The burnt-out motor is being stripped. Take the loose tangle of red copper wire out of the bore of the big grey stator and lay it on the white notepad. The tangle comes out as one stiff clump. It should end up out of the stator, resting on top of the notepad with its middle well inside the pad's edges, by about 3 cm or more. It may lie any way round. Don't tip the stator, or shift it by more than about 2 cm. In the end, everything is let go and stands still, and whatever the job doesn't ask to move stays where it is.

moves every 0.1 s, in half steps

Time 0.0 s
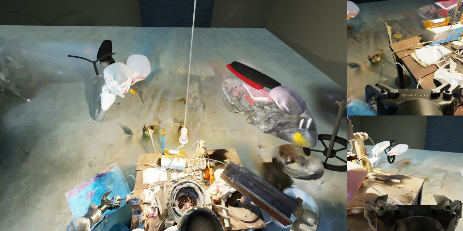C545 R664787372457528586589498546102e630760248 L404785348534557575590503457102e423758216

L490492500501504506500
L480484500501508512500
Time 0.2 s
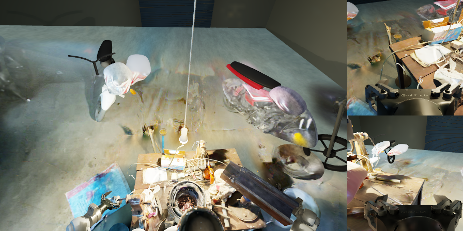C545 R664787372457528586589498546102e630760248 L403784348534557575589505455102e421757217

L465466508501520522500e427450504
L458452514501528531500e404430511
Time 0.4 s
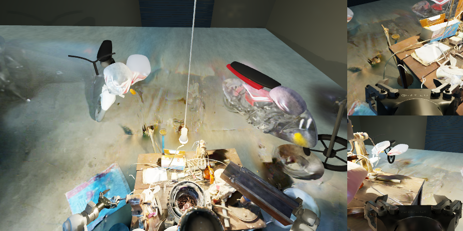C545 R664787372457528586589498546102e630760248 L400780349535560572584513448102e413753218

L463438525502536536500
L474430532502542538500
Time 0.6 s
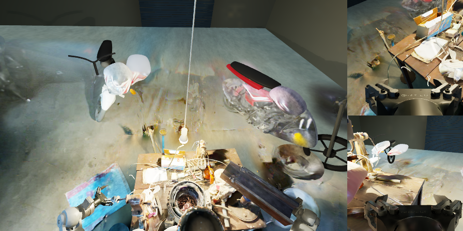C545 R664787372457528586589498546102e630760248 L397773352537564568574524437102e403745221

L494428546505546540500e396410556
L510432553504546538500e403402561
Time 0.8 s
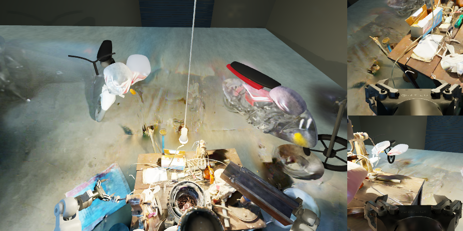C545 R664787372457528586589498546102e630760248 L397766357538568563558535427102e393737228

L533440554502550534500
L543442556503550532500
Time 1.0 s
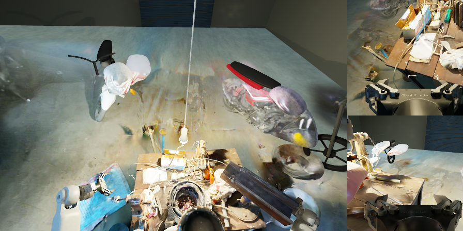C545 R664787372457528586589498546102e630760248 L401759362541572556539542418102e385729236

L560450558503552530491
L574454557502552528491e446408598
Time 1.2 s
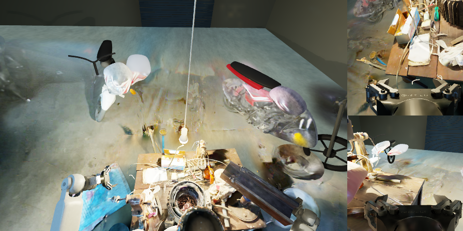C545 R664787372457528586589498546102e630760248 L407754368543576549518546413098e379721246

L589464552502554528488e457406600
L596472546502554526492
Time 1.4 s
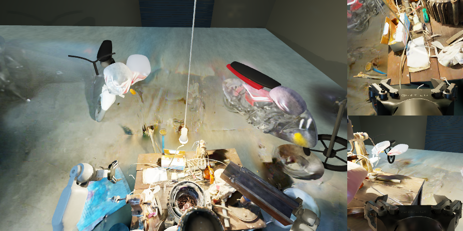C545 R664787372457528586589498546102e630760248 L417750374544580542497548412091e375711257

L609480539501556524489
L616486532501556524493
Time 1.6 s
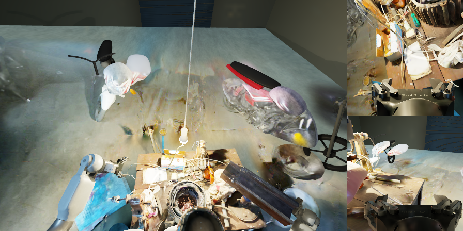C545 R664787372457528586589498546102e630760248 L428748378544583533475547415085e373703268

L621494520501556522490
L624500513500556520493
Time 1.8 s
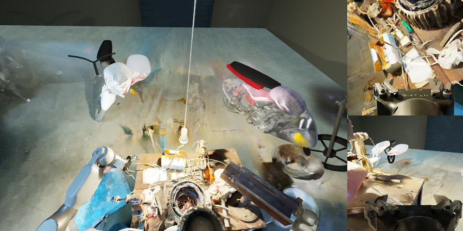C545 R664787372457528586589498546102e630760248 L441747380544586525455545423080e374695280

L626508503500554518491
L626510494500554518494
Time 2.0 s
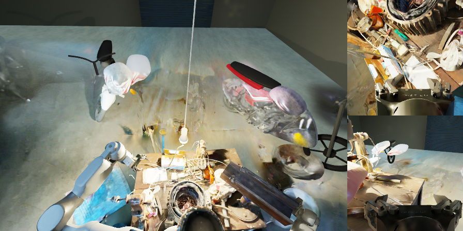C545 R664787372457528586589498546102e630760248 L453748380542589517438542434075e376688291

L625516480500554516493
L625520474498554517495
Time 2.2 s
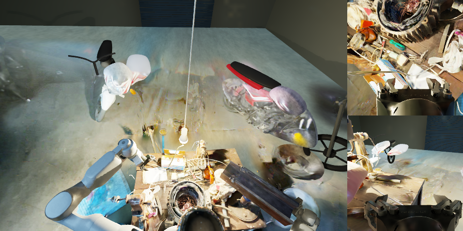C545 R664787372457528586589498546102e630760248 L466749378539592509424537447071e381682302

L621524463497554515495
L619522457499554515500
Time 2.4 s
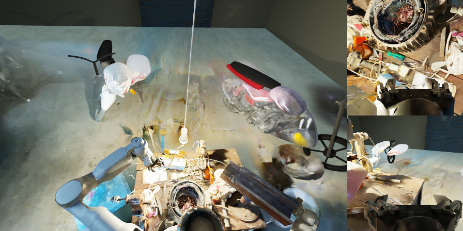C545 R664787372457528586589498546102e630760248 L478751375535594501413533462069e388677312

L611528445499554513500e578440585
L611530436497556513500e588440583
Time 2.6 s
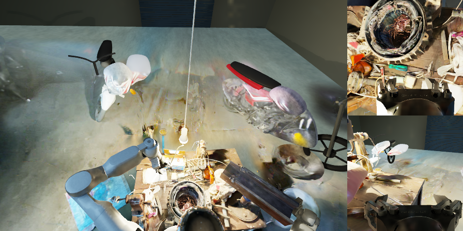C545 R664787372457528586589498546102e630760248 L490754369530595494406529480068e396672320

L597534429497554515500
L598534423497554515500
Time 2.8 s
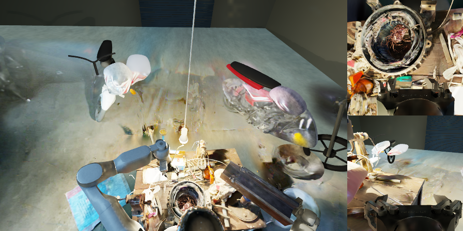C545 R664787372457528586589498546102e630760248 L500757362523597488403523498068e405667328

L589536412495554513500
L583538406495556513500
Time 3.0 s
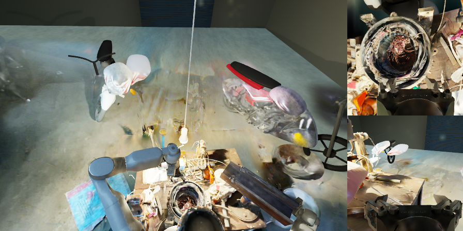C545 R664787372457528586589498546102e630760248 L509761353516597483403519517068e415666335

L564536410496550511500
L555532414496546509500
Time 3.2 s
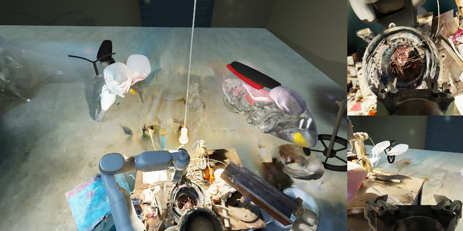C545 R664787372457528586589498546102e630760248 L515764345509597480407515533068e424665340

L533524437495532507500
L521516456497522505500
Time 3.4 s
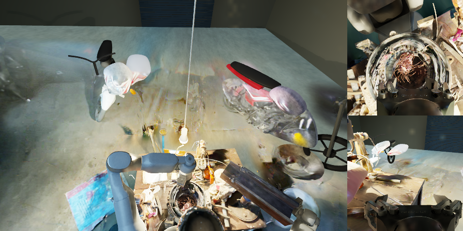C545 R664787372457528586589498546102e630760248 L518766339505597478410514542068e430665343

L508508482498510502500
L504504491e513492501
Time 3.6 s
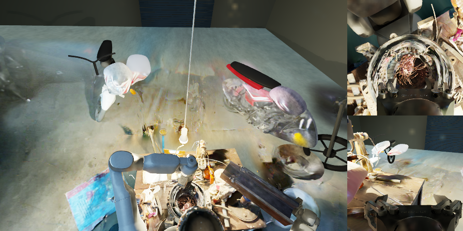C545 R664787372457528586589498546102e630760248 L519767337503597477412514545068e432665344

Le506492499
hold
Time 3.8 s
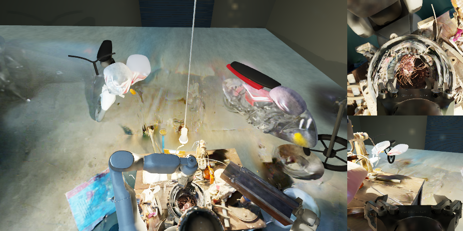C545 R664787372457528586589498546102e630760248 L519767337503597477412514545068e432664344

hold
hold
L501510494
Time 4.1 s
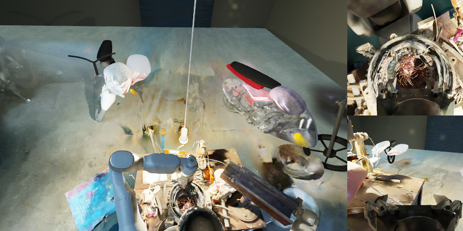C545 R664787372457528586589498546102e630760248 L519767337503597477412514545068e432665344

L502522489
L505546474
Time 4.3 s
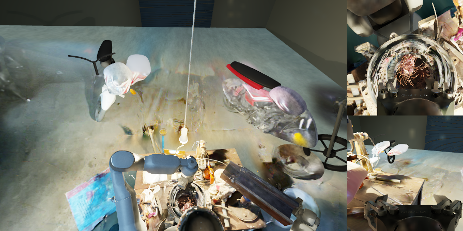C545 R664787372457528586589498546102e630760248 L520770336504597478412513545068e433666344

L505564466
L502578463
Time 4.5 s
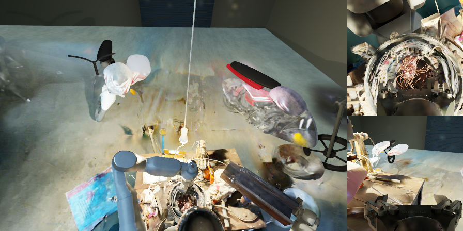C545 R664787372457528586589498546102e630760248 L520777334503597478412513545068e435670346

L501586467
L500574471
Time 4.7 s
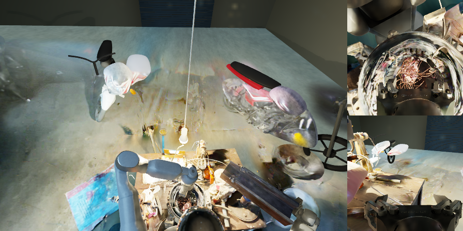C545 R664787372457528586589498546102e630760248 L520785331503597477412513545068e436674348

L501560477
L501540485e505540511
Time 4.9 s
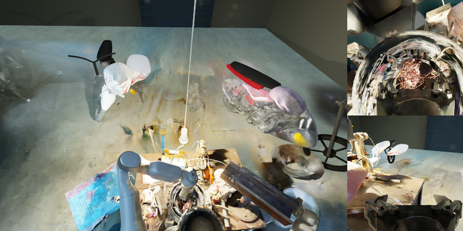C545 R664787372457528586589498546102e630760248 L521791329503597477412513545068e437678350

L499530488e500536508
L502522491
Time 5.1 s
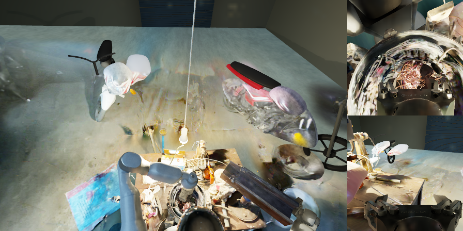C545 R664787372457528586589498546102e630760248 L521793328503597477412513545068e437681351

L501520494
L501514496500500500460
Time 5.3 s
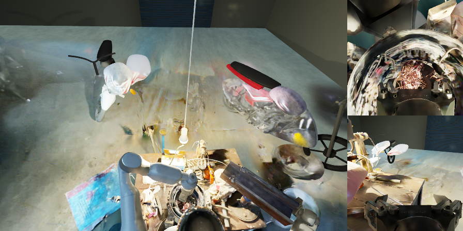C545 R664787372457528586589498546102e630760248 L521795328503597477412513545063e437683351

L499506496500500500460
L502502498500500500460
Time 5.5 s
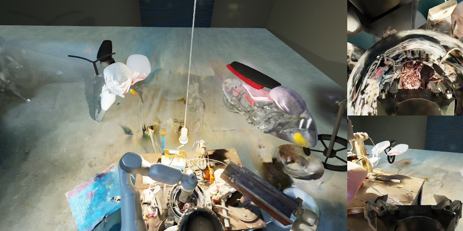C545 R664787372457528586589498546102e630760248 L521795328503597477412513545047e438683351

L502502498500500500460
L502502500500498500460
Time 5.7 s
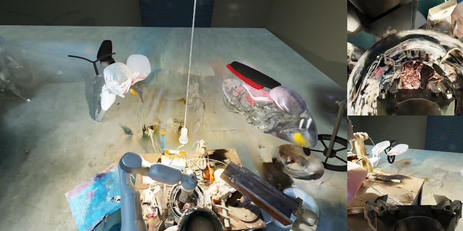C545 R664787372457528586589498546102e630760248 L521795328503597477412513545047e438683351

L502500498500498500460
L502502498
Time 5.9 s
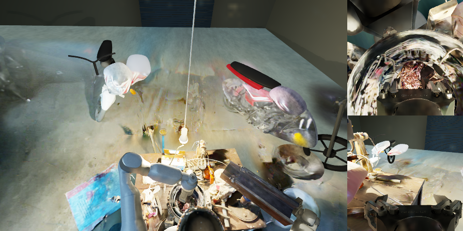C545 R664787372457528586589498546102e630760248 L521795328503597477411513545046e438683351

L502502500
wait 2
L500490500
